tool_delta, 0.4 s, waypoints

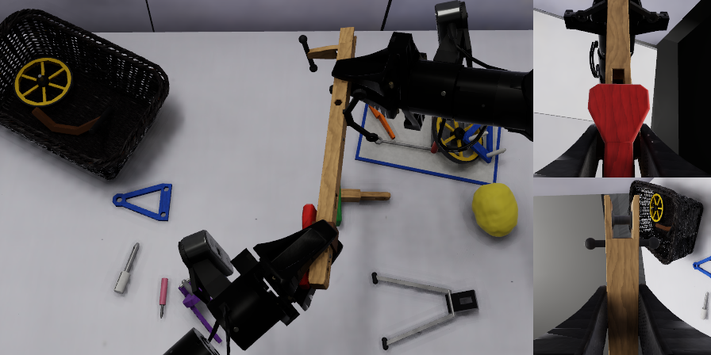R 89 620 398, -88 31 36, 29 95 -12, 18. L 54 605 198, 76 -16 63, -29 -95 11, 25. Camera 931, 0 92 40, 100 0 0

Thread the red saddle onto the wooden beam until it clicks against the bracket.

R494499502500498500482 L514500511500502500475
